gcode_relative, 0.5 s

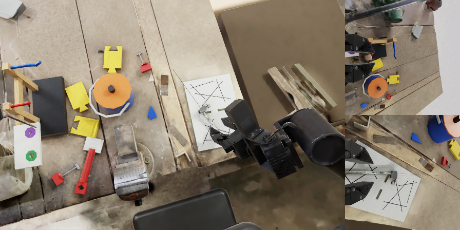R 339 -162 65, 50 22 -84, 39 -92 0, 37. L 443 317 360, 63 -16 -76, -23 -97 1, 19. Camera 206 16 890, 24 -6 -97, -26 -97 0

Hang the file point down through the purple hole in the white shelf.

T1 G91 G1 X0.0 Y0.0 Z0.0 A0.0 B0.0 C0.0 S34.8
T2 G91 G1 X6.5 Y16.3 Z-0.1 A0.1 B-0.1 C1.0 S0.5
